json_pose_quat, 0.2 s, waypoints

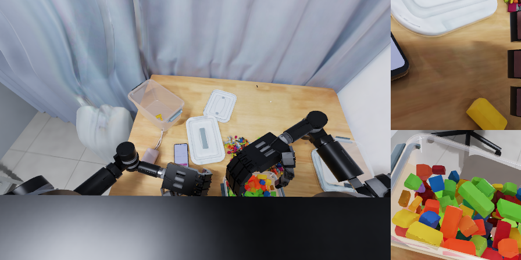R 262 -268 237, -99 8 -9, 12 66 -74, 106, tips -36 85 167, 35 199 218, 31 226 194, 30 242 161. L 292 13 62, -63 -33 -70, -47 88 0, 54, tips -24 -97 159, -25 -153 166, -32 -175 142, -31 -192 114. Base. Camera 114 1 904, 50 1 -86, 1 -100 0
{"right": {"position": [0.262, -0.268, 0.237], "rotation": [0.626, -0.326, -0.663, 0.250], "gripper": 0.106, "thumb": [-0.036, 0.085, 0.167], "index": [0.035, 0.199, 0.218], "middle": [0.031, 0.226, 0.194], "ring": [0.030, 0.242, 0.161]}, "left": {"position": [0.292, 0.013, 0.062], "rotation": [0.373, 0.222, -0.896, 0.092], "gripper": 0.054, "thumb": [-0.024, -0.097, 0.159], "index": [-0.025, -0.153, 0.166], "middle": [-0.032, -0.175, 0.142], "ring": [-0.031, -0.192, 0.114]}, "base": [0.000, 0.000, 0.000]}

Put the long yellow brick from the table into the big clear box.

{"right": {"position": [0.262, -0.267, 0.237], "rotation": [0.626, -0.325, -0.663, 0.249], "thumb": [-0.036, 0.084, 0.168], "index": [0.035, 0.199, 0.219], "middle": [0.032, 0.226, 0.194], "ring": [0.031, 0.242, 0.161]}, "left": {"gripper": 0.053, "index": [-0.025, -0.153, 0.167], "middle": [-0.031, -0.175, 0.143], "ring": [-0.031, -0.193, 0.114]}, "base": [0.000, 0.000, 0.001]}
